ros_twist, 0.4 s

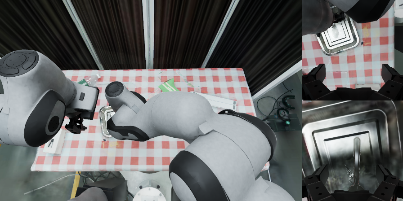R 431 168 30, 0 1 -100, -99 -15 0, 73. L 332 254 320, 1 0 -100, -100 -3 -1, 85. Camera 186 0 884, 38 5 -92, 12 -99 0

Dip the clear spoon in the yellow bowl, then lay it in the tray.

right_twist: {linear: {x: -0.001, y: 0.000, z: 0.122}, angular: {x: 0.00, y: 0.00, z: 0.00}}
right_gripper: {position: 0.085}
left_twist: {linear: {x: 0.000, y: 0.000, z: 0.000}, angular: {x: 0.00, y: 0.00, z: 0.00}}
left_gripper: {position: 0.085}
